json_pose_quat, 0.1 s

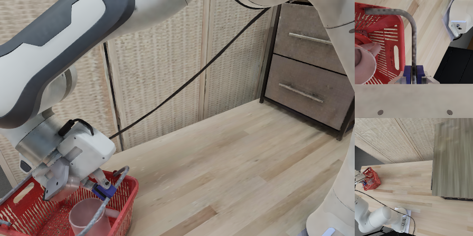R 279 437 193, -52 -45 -73, -55 -48 69, 7. Camera -72 490 566, 72 -45 -53, -54 -84 -2
{"arm": {"position": [0.279, 0.437, 0.193], "rotation": [0.337, 0.846, -0.385, -0.152], "gripper": 0.007}}

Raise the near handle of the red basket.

{"arm": {"rotation": [0.336, 0.846, -0.385, -0.153], "gripper": 0.000}}
